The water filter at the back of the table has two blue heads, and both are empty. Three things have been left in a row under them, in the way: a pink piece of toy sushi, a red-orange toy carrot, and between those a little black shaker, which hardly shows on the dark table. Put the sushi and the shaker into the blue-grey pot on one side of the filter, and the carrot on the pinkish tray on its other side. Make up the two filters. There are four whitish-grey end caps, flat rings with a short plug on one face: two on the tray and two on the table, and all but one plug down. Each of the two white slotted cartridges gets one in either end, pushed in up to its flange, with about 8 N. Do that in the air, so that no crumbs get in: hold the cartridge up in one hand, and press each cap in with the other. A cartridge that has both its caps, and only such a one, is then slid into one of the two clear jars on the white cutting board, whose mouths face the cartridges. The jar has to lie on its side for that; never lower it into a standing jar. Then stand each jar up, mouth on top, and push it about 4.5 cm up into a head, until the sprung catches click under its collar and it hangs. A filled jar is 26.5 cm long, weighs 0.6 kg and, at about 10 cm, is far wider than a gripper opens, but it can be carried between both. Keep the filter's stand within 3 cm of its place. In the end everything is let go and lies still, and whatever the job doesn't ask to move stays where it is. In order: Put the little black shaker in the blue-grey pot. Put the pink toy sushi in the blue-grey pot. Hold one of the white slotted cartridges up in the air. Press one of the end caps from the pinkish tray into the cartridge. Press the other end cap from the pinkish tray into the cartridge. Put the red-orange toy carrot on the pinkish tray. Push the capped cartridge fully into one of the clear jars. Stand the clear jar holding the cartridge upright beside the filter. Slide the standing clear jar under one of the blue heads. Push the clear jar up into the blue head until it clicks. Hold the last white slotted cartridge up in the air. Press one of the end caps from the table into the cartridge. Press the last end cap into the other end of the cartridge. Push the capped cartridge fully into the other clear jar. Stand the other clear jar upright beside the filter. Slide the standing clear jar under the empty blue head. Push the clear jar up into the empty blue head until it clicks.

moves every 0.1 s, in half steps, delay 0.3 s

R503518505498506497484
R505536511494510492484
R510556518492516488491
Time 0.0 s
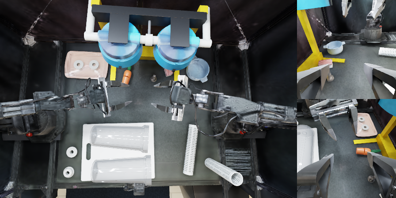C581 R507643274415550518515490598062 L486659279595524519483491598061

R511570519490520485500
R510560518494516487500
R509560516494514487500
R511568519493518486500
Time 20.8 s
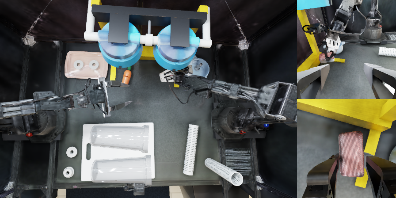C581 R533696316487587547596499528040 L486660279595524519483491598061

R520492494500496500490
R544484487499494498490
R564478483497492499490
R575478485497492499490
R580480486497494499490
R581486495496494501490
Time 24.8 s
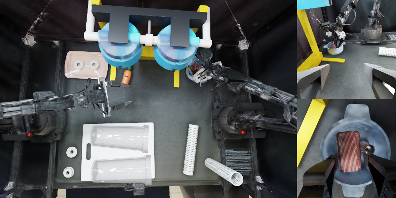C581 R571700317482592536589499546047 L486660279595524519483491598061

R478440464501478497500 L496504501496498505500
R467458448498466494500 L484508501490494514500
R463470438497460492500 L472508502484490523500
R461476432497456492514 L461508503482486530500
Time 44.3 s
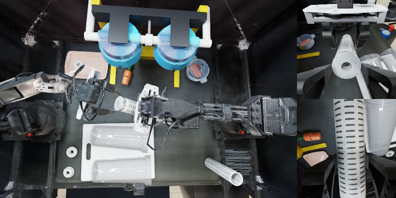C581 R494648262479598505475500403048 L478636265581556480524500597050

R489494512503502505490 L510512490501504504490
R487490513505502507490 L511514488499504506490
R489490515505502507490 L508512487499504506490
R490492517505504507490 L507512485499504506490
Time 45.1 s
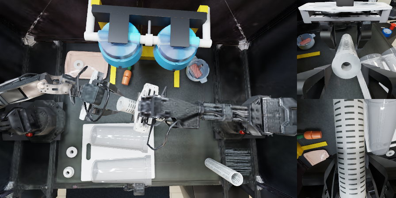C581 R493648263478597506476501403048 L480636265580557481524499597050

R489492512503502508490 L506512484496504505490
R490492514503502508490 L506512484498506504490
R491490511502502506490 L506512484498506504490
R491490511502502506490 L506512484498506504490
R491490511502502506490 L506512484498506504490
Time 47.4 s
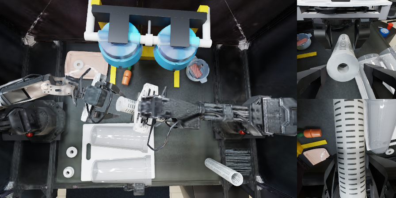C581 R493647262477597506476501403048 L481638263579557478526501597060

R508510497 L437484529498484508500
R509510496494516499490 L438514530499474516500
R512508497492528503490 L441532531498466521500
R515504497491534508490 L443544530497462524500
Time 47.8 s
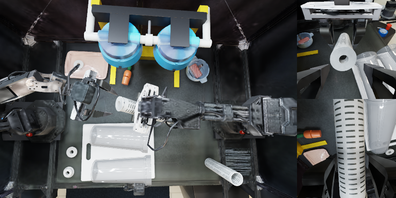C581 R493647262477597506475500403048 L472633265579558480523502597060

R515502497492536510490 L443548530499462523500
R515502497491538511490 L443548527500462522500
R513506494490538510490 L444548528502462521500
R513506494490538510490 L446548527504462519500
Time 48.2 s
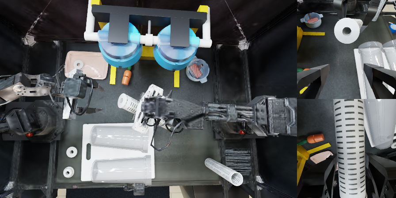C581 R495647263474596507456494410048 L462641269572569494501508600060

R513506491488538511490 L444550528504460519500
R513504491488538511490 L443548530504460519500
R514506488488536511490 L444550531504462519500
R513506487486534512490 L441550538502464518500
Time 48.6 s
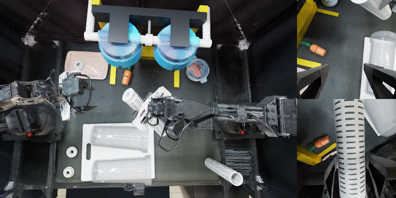C581 R497646263468594509435484426048 L452650273563578509475509596060

R511508485486532512490 L440550544500466517500
R510510486490522507490 L456534535501476512500
R509510484492520506490 L456532542499476513500
R509510484489522505490 L451538548495476513500
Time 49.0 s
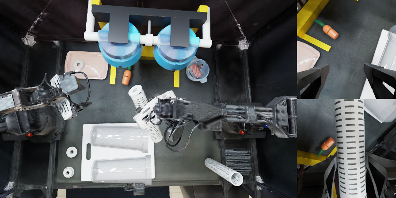C581 R499645264461592510421473445048 L443658277551584520455506589060

R507508485489520505490 L452536550495476513500
R507510488490520507490 L450538554492476513500
R508510487488522508490 L448542555490478517500
R507512485487522506490 L445544557489478515500
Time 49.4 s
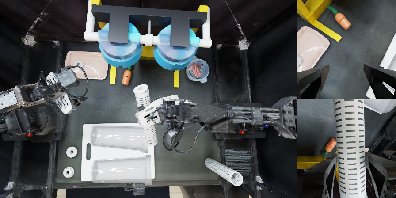C581 R500645263458590511416466459048 L436664283542588524444505582060

R509510484487520506490 L443542558487478516500
R507510485487520506490 L443542558487480516500
R507510485487520506490 L443542561487480516500
R504512485492514503490 L460526547492484510500
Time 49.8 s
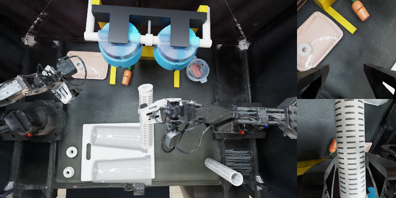C581 R501644263454588512413458474048 L427671291532592522435504576060

R505512487492514503490 L461524549492484510500
R505512487489516505490 L458526555491484511500
R505512487487520506490 L446532566490480514500
R505514487491514504490 L459520550494484509500
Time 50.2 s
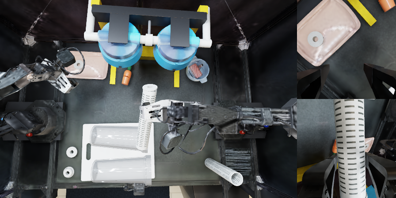C581 R502644263451586513413453487048 L420678299522596517429504570060

R505512487489514505490 L468522556495484511500
R507512485487518506490 L473530567492484513500
R505512487486520507490 L472534572490482514500
R504512485487518506490 L486534575489480512500
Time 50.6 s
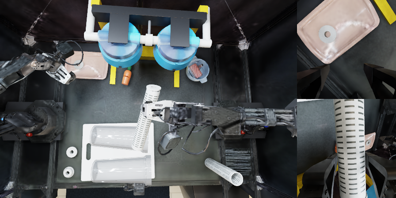C581 R503643263448585514415448500048 L414684307513598511423503563060

R504512485489514505490 L503534571491480511500
R504514485491512504490 L508530565491484508500
R503514486494506502490 L504518548496488505500
R501514487494502499490 L499518534499492503500
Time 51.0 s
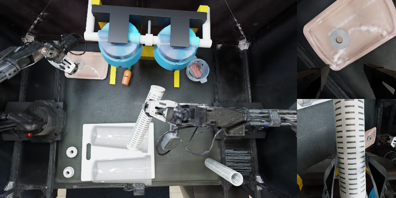C581 R504643263445582515419443515048 L412692317504600503417502555060

R499516488 L495520525501492502500
R499514488 L494520523503494501500
R499514488496502498490 L493516522504494502500
R499514488 L493510522504494502500
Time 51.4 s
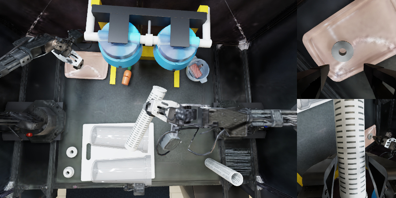C581 R504643262444582515421442519048 L414697322502600499415502552060

R500514490 L492508517
R500512493 L494506516
R499508496 L493508515
R498506497 L492508513
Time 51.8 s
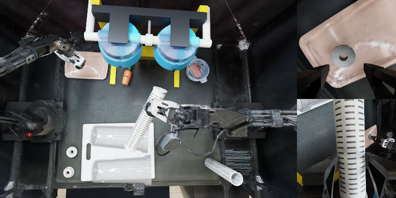C581 R505644262444582515421442520048 L414701323500600498414501551060

R499504498 L492504510
L490500507
L489498505
L489496505
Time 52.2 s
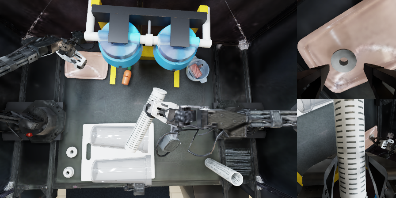C581 R505644261445582514420443520048 L415703324501600499414501551060

L489496505
L491496504
L493494505
L496494505
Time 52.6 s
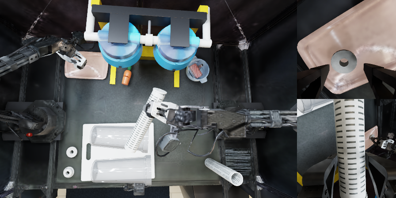C581 R504644261445582514420443520048 L415704324500600500414501551060

L498494504
hold
hold
hold
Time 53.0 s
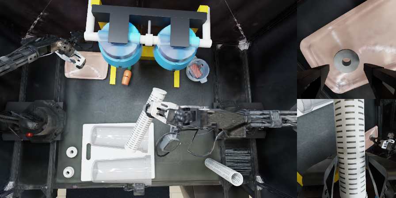C581 R504644261445582514420443520048 L414703325500600500413500550060

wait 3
R497500499503494498490 L501478487504506495500
R497502499508486494490 L499458474507510493500
R494500499512480492490 L498442462512514492500
R491496501513478491490 L500438454513516491500
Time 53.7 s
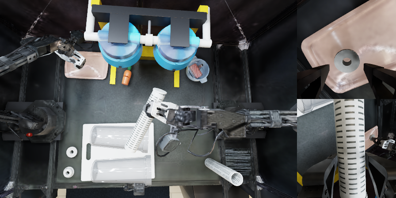C581 R504645261445582514420443519048 L414702324501600501414500550060

R489492502512478492490 L505436451512520489500
R492490503509486496490 L508460463507514493500
R492492506509486496490 L517464461506516491500
R490492507511480495490 L526460453508520490500
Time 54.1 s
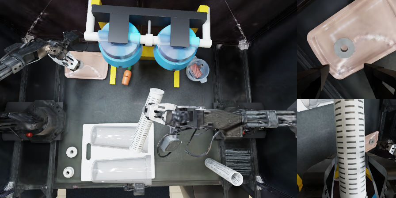C581 R504646260449585513415448504048 L412690318507599509418501557060

R490494507513476491490 L532450444508524487500
R492492506512478492490 L540452441510524486464
R491492508512478492490 L544458441509524484464
R491492508512478492490 L549460440509524484477
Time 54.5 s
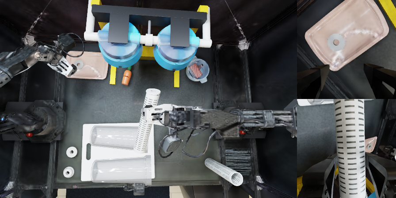C581 R503647260451587512413452490048 L415681311515598514424502565060

R492490510509486496490 L535478459503518491495
R493492512509486496490 L535476459506518491500
R492492510510482493490 L539472454508520490500
R491492511512478492490 L548462443510524486500
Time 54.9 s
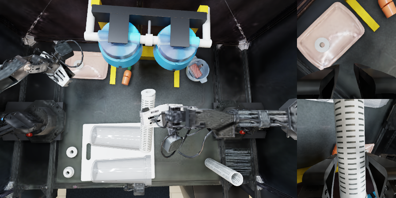C581 R502647259455589511412458476048 L422673302526595518432505573025

R494492509507486495490 L535478459506516491500
R493492512507484495490 L536478461506516491500
R492492510508480494490 L543472456508520490500
R491492511510478493490 L550466449509524489500
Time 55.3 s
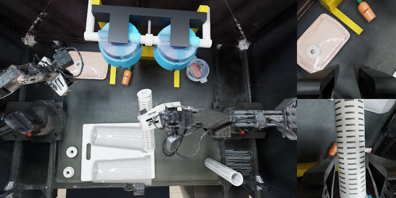C581 R501647259458590510414464463048 L428666294536591521441504580025

R492492510512476492490 L554462451508526487500
R492492510512472492490 L559458455509528484500
R492492510510476493490 L554460463508524487500
R492492513510476493490 L560458464507526485500
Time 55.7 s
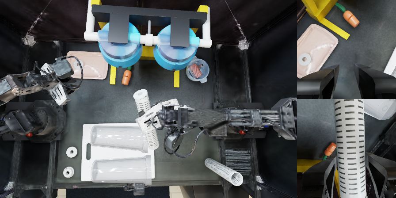C581 R500647259461592509419471449048 L434661286545587521450504587025

R492492513510472490490 L566456462506530484500
R493492512509478492490 L557464470505526487500
R492492510509476492490 L561464473503528486500
R492492510510468490490 L570462471501534484500
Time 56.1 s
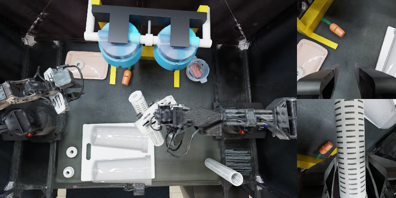C581 R498648259465593508428479434048 L442653279556581518464504593025

R495492511508476494490 L557472478499526488500
R493492512508476494490 L562470477499528488500
R491490511509470492490 L571464476501534484500
R495492513507478493490 L557472480499526488500
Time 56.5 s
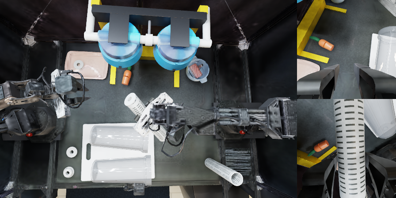C581 R497648259470595507439487422048 L450647275565576510480504598025

R495492513507476493490 L560470481497524485500
R493492512507472493490 L566466479500528483500
R496492512505478494490 L556472483500522486500
R496492512505482494490 L551476487498520487500
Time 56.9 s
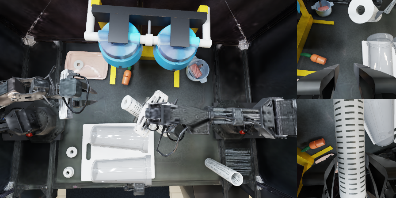C581 R496649259473596507453493412048 L459642271571570499498504600025

R496490512505482497490 L549476486500520486500
R497490514505484497490 L545478488501518487500
R497490514503488498490 L540480492499512488500
R499490513503490498490 L534486496499510491500
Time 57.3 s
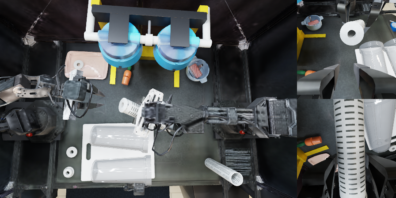C581 R495649259477597506466497406048 L466637267576564489512502599025

R500490514503494498490 L530486494498508494500
R501488512503496501490 L528488495499508496500
R501488512 L525490495499508496500
R501488512503496501490 L524490493500510493500
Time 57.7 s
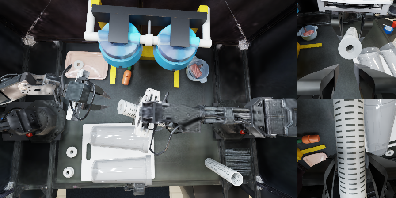C581 R494649259479598505472499404048 L471634266578560484519501598025

R501488512 L527492494500508493500
R501488512 L524494496499506496500
R501492512 L518496498
R501496509 L513496498
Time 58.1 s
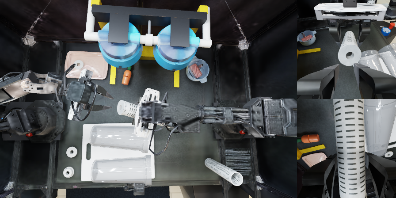C581 R494649259479598505474500403048 L473633265580558481523500597025

R501496504 L512498497
R499496503 L512500497
L512500497
L511500498
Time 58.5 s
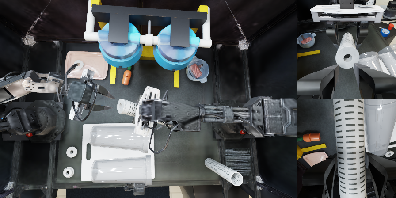C581 R494648260479598506474500403048 L474632265580557481524500597025

L508498497
hold
hold
hold
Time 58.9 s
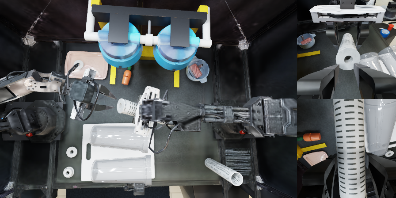C581 R494648261479598506474500403048 L475632265580557480524500597025

hold
L502504499
L506508498
L506510498
L508512497
L506510498
L505510497
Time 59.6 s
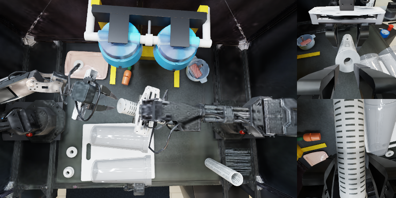C581 R494648261479598506474500403048 L476632265580556480524499597025

R497498502501498502490 L505510497499502503500
R493496505 L504514492499502506500
R493494507503500505490 L506514491499502506500
R492494510503502505490 L508510490499502506500
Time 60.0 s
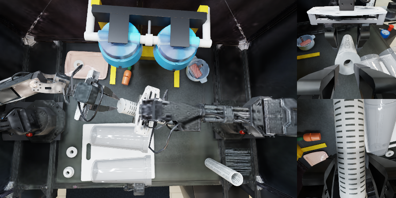C581 R494648261479598506474500403048 L478634264580556480525500597025

R492494513503502505490 L506508491499502506500
R493492512503502505490 L505508489499502506500
R492492513503502505490 L505510489
R490492514503502508490 L504510488
